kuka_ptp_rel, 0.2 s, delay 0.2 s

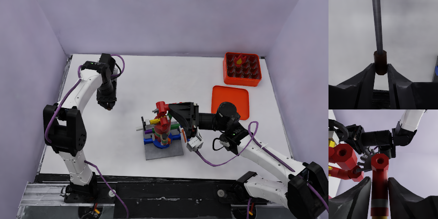R joints 33 64 34 31 -52 -90, 228 -15 296, 7 100 0, -2 1 100, 24. L joints -10 106 91 -65 -6 -10, 349 252 133, 20 7 -98, 1 -100 -7, 17. Camera -166 15 965, 51 0 -86, 0 -100 0

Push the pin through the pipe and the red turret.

R: PTP_REL {A1 -0.65, A2 0.80, A3 0.73, A4 -0.31, A5 -0.90, A6 -0.37}
R: GRIP(0.0)
L: PTP_REL {A1 -3.70, A2 -4.72, A3 -1.80, A4 -1.20, A5 -0.62, A6 -4.08}
L: GRIP(0.0)
